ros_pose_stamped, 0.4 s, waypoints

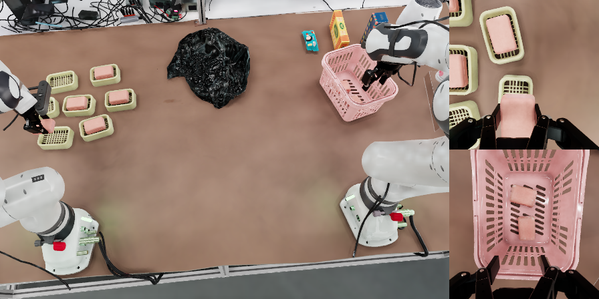R 387 -598 188, -1 2 -100, 32 -95 -2, 68. L 366 619 126, -3 -4 -100, -100 -2 3, 54. Camera -288 -18 1116, 45 -2 -90, -8 -100 -2
right_pose: {position: {x: 0.3871, y: -0.5980, z: 0.1878}, orientation: {x: -0.986, y: -0.165, z: 0.002, w: 0.008}}
right_gripper: {position: 0.0682}
left_pose: {position: {x: 0.3661, y: 0.6193, z: 0.1262}, orientation: {x: 0.714, y: -0.700, z: 0.002, w: 0.023}}
left_gripper: {position: 0.0539}

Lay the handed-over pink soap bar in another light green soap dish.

right_pose: {position: {x: 0.3977, y: -0.6036, z: 0.1866}, orientation: {x: -0.984, y: -0.176, z: -0.004, w: 0.001}}
right_gripper: {position: 0.0677}
left_pose: {position: {x: 0.3749, y: 0.6272, z: 0.1329}, orientation: {x: 0.706, y: -0.708, z: 0.001, w: 0.001}}
left_gripper: {position: 0.0132}
